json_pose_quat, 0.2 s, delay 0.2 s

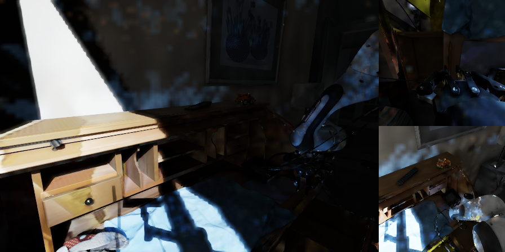R 412 -193 258, 1 1 -100, 100 0 1, 34. Camera 170 671 722, 75 -63 -22, -65 -76 -1
{"arm": {"position": [0.412, -0.193, 0.258], "rotation": [0.001, 0.708, 0.706, 0.004], "gripper": 0.034}}

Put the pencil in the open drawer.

{"arm": {"position": [0.413, -0.196, 0.255], "rotation": [0.001, 0.705, 0.709, -0.003]}}
